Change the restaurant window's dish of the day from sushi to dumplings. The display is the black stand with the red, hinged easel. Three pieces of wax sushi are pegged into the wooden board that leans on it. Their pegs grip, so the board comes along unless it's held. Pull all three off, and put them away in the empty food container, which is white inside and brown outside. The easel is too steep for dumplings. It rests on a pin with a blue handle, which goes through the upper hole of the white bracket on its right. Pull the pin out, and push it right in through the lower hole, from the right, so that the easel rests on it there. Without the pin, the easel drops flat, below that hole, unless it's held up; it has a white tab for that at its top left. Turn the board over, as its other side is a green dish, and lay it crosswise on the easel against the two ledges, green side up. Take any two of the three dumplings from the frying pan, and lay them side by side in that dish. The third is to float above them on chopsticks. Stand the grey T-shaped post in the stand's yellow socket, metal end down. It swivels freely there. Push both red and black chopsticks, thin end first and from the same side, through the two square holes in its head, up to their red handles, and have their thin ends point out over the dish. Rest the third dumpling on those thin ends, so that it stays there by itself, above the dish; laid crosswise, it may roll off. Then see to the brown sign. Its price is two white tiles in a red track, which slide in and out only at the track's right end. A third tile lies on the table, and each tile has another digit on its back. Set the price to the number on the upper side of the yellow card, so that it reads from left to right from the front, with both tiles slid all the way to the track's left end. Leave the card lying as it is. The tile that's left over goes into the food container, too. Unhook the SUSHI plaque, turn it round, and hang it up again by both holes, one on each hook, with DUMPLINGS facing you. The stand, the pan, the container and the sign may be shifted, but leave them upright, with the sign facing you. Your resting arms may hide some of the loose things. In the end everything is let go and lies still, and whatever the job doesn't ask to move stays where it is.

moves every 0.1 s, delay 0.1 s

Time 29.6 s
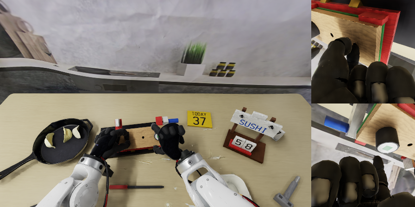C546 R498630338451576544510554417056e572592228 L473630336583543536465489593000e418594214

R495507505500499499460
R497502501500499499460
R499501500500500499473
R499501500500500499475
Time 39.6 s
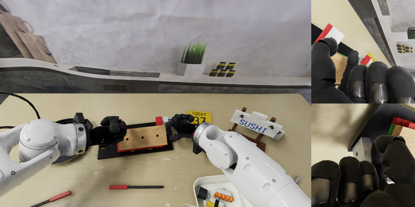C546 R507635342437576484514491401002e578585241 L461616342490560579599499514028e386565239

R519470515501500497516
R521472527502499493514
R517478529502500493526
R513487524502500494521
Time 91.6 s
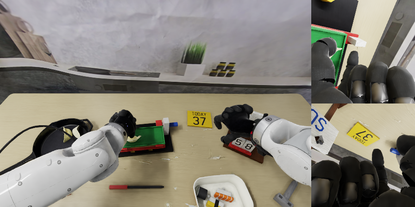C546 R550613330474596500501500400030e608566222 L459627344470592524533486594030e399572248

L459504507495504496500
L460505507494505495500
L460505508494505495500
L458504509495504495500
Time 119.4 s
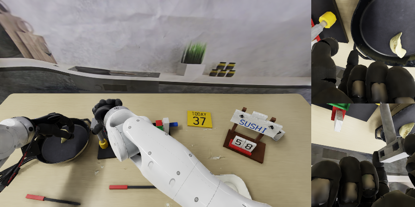C546 R446614339444582490512496401040e543583254 L422622336567574506456533584027e389576221

R500508500
R500506500
R500506500
R500507500
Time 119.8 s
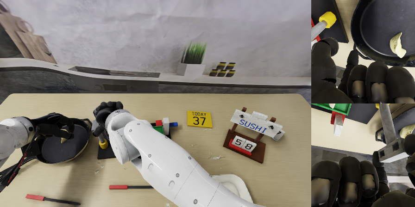C546 R446617339443582490511496401040e543584253 L422622336567574506456533584027e389576221

R500506500
R500503500
R501503500
R501503500
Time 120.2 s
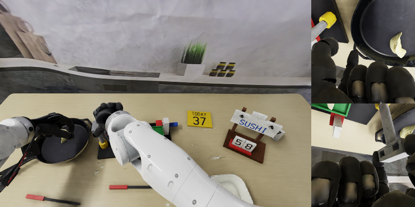C546 R446617339443581490512497401040e542584253 L422622336567574506456533584027e388575219

R501503500
R502503500
R502503500
R502503500
R502503500
R502503499
R502503500
R501503500 L495493488501503502500
R501503500 L490486475503506503500
R501503500 L486483470504507504500
R501503499 L491491478502504503500
R502503499 L491492477502504504500
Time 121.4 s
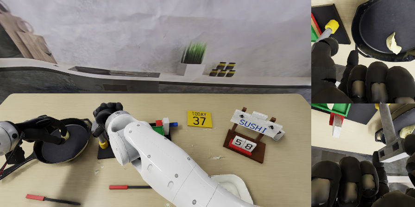C546 R446617339443581491512497401040e542584253 L418616326564576504462528588027e383569211

R502503500 L489490471503507504500
R501503500 L486489467503508505500
R501503500 L490495477501505503500
R502503500 L490501476502506503500
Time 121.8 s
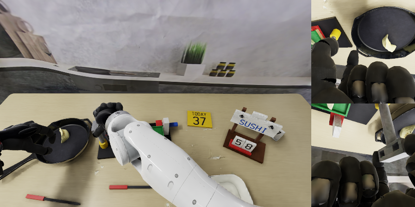C546 R446617339443581491512497401040e542584253 L414612316561579501469523592027e379562201

R502503499 L486503471504508505500
R502503500 L483506465504509506500
R502503500 L489505476502506503500
R501503500 L488511479502505503500
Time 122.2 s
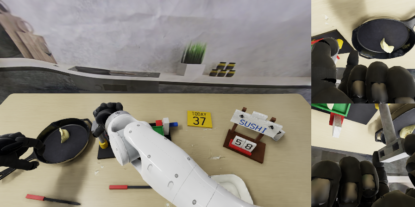C546 R446617339443581491512497401040e542584253 L409613305557582499479516596027e378558191

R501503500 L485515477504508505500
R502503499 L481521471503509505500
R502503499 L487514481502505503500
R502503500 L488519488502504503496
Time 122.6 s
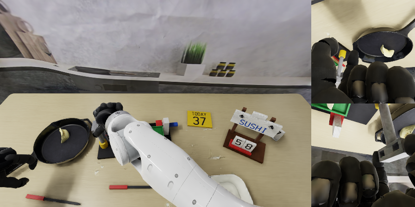C546 R446617339443581491512497401040e542584253 L404620296550586498490508599027e380557185

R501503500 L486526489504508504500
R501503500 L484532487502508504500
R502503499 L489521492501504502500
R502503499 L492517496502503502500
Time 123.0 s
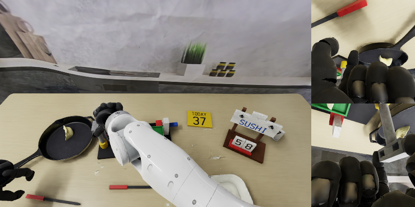C546 R446617339443581491512497401040e542584253 L399629292547588497499504600026e380557185

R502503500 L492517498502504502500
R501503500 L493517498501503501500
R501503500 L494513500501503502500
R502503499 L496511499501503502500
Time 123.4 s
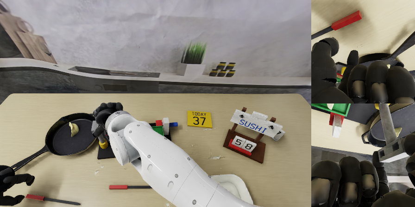C546 R446617339443581491512497401040e542584253 L397635292544590497504502600026e380559187

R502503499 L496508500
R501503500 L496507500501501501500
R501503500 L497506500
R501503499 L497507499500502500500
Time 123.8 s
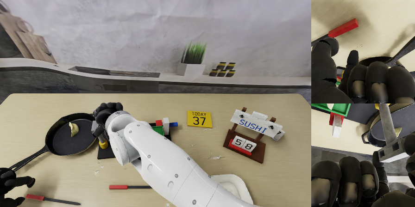C546 R446617339443581491512497401040e542584253 L395638291543590497506500600026e380559189

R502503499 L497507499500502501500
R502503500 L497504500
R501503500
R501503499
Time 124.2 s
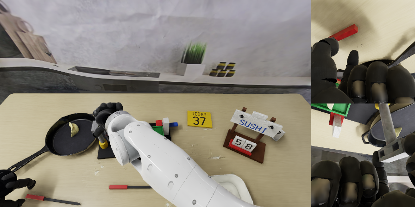C546 R446617339443581491512497401040e542584253 L394640291542591496507501600026e380560190

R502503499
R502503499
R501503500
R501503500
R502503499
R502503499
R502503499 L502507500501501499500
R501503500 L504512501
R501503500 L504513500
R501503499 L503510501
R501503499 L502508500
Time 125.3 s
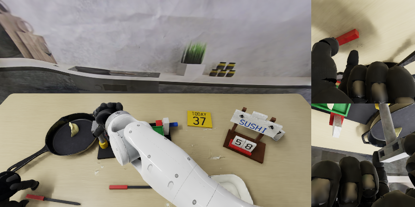C546 R446617339443581491512497401040e542584253 L395645291542591497508500600026e381562191

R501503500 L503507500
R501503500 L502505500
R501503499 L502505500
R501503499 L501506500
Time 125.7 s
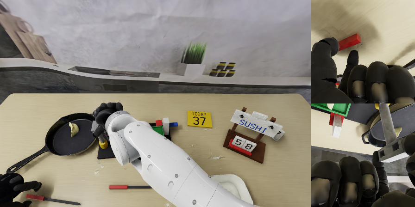C546 R446617339443581491512497401040e542584253 L396647291542591497508500600026e382564192

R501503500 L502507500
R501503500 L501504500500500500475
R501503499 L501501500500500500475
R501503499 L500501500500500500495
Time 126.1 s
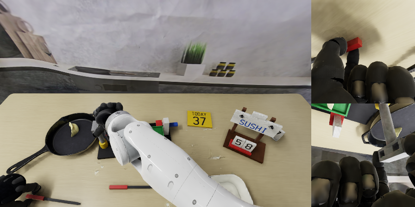C546 R446617339443581491512497401040e542584253 L396648291542591497508499600009e382565192

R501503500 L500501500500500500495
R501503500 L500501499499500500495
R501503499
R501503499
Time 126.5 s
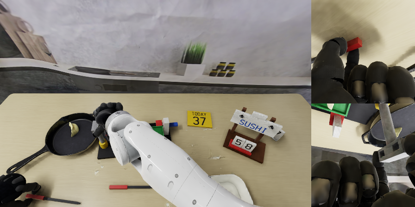C546 R446617339443581491512497401040e542584253 L396648292542591497508499600008e382565192

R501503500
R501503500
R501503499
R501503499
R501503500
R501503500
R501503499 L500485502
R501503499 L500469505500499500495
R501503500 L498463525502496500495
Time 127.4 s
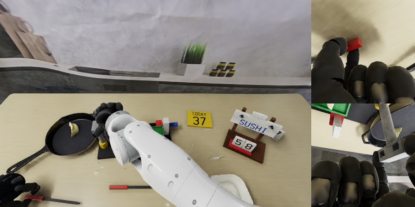C546 R446617339443581491512497401040e542584253 L396643292543590496508501600008e381563193

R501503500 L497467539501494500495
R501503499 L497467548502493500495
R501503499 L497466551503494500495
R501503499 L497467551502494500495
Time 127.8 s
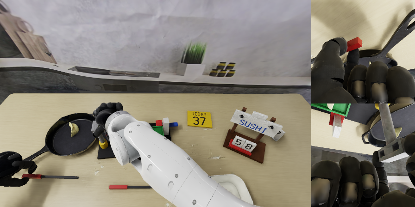C546 R446617339443581491512497401040e542584253 L395632308543590499498502600008e379563199

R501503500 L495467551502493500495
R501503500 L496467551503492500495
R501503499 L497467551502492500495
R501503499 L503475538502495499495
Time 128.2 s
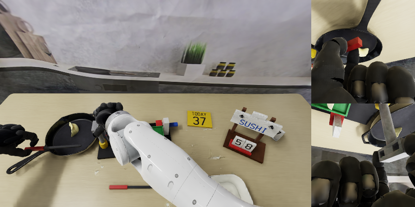C546 R446617339443581491512497401040e542584253 L393621326542591503487502599008e380565209

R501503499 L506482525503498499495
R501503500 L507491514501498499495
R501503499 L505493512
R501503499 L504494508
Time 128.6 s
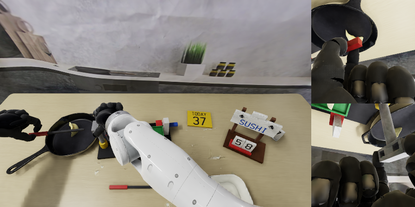C546 R446617339443581491512497401040e542584253 L395616334542590506485501599008e381567215

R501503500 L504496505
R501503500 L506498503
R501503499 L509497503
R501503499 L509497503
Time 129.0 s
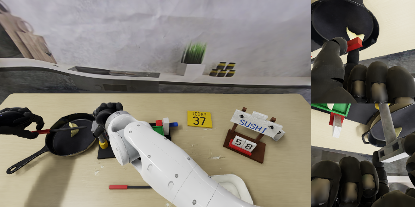C546 R446617339443581491512497401040e542584253 L397616334543590506484501599008e382568216

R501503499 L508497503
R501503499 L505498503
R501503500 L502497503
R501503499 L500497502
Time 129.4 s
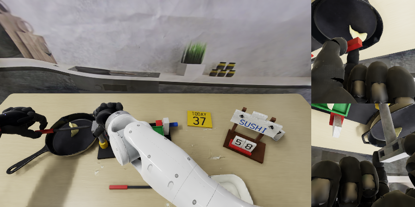C546 R446617339443581491512497401040e542584253 L399616335543590506484501599008e382568216

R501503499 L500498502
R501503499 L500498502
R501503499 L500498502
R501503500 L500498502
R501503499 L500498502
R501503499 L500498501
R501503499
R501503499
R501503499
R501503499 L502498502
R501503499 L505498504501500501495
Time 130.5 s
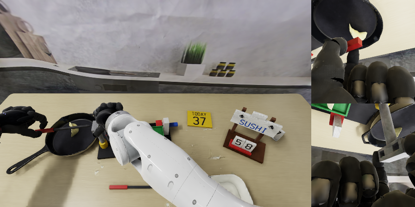C546 R446617339443581491512497401040e542584253 L399615335543590506484501599008e382568216

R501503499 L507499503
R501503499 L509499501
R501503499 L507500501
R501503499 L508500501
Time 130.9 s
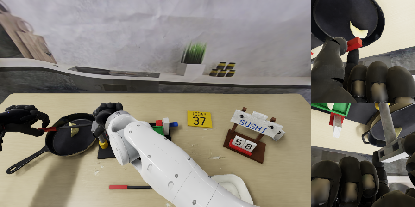C546 R446617339443581491512497401040e542584253 L402615336542591507484500599008e383569217

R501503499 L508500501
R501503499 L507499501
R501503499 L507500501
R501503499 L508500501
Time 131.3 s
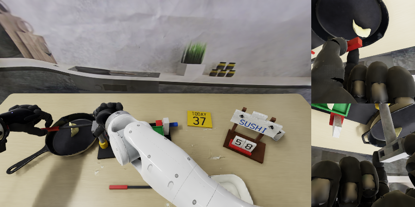C546 R446617339443581491512497401040e542584253 L404615336542591507484500599008e383570217

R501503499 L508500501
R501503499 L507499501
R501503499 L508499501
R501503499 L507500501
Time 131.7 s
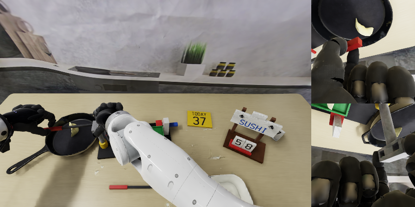C546 R446617339443581491512497401040e542584253 L407615337542591507484500599008e384570217

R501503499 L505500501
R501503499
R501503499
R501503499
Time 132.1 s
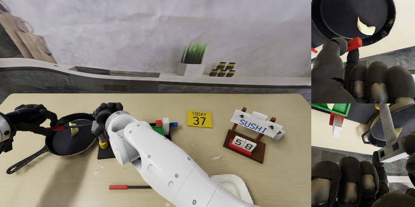C546 R446617339443581491512497401040e542584253 L408615337542591507484500599008e384571218

R501503499
R501503499
R501503499
R501503499
R501503499 L510500501
R501503499 L520500502
R501503499 L527499503
R501503499 L527499503500500499495
R501503499 L526499503
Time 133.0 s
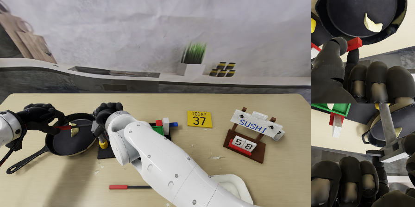C546 R446617339443581491512497401039e542584253 L417615338542591507483500599008e387573219

R501503499 L526499503
R501503499 L524499503
R501503499 L521500503
R501503499 L517500503
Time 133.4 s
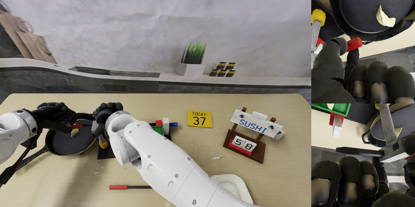C546 R446617339443581491512497401039e542584253 L426615339542590507483500599008e389576221

R501503499 L510499501
R501503499 L507499501
R501503499 L508500501
R501503499 L509500501
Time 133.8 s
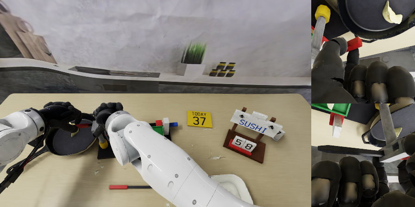C546 R446617339443581491512497401039e542584253 L429615340542590507483500599008e391577223

R501503499 L508500501
R501503499 L508500501
R501503499 L508499501
R501503499 L506499501
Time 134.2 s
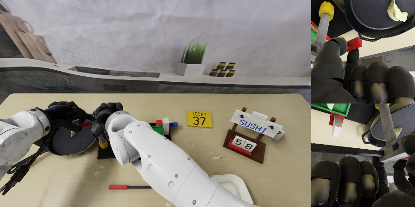C546 R446617339443581491512497401039e542584253 L433615340542590507483500599008e392578224

R501503499 L503500500500500499517
R501503499 L502500500501500499517
R501503499 L502500500501500499509
R501503499 L500501499
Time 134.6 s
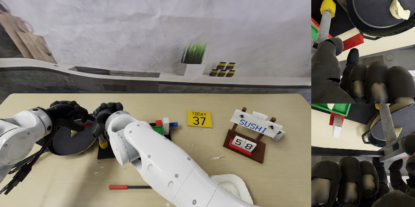C546 R446617339443581491512497401039e542584253 L433615341543590508483499599018e392578224

R501503499
R501503499
R501503499
R501503499
R501503499
R501503499
R501503499
R501503499
R501503499
R501503499
R501503499
R501503499 L495487495
R501503499 L490474491
R501503499 L496481481500501501500
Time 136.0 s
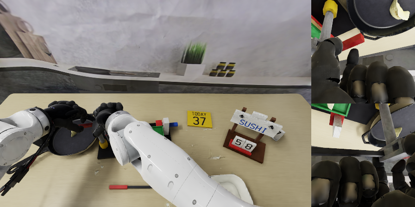C546 R446617339443581491512497401039e542584253 L432610339543590508483500599018e391577221

R501503499 L506496470
R501503499 L511505465499502500500
R501503499 L512507466
R501503499 L513509466499502501500
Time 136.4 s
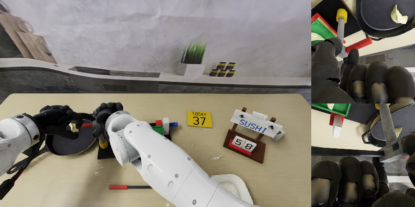C546 R446617339443581491512497401039e542584253 L436610325543590507485499599018e387574211

R501503499 L513510467
R501503499 L514513470500502500500
R501503499 L516517471500502500500
R501503499 L516519472498502500500
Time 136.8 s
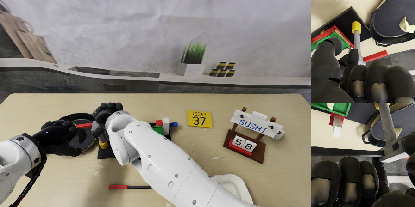C546 R446617339443581491512497401039e542584253 L440614315542590507487498599018e386573204

R501503499 L518521473498503500500
R501503499 L519522474
R501503499 L519523475499502500500
R501503499 L520525479
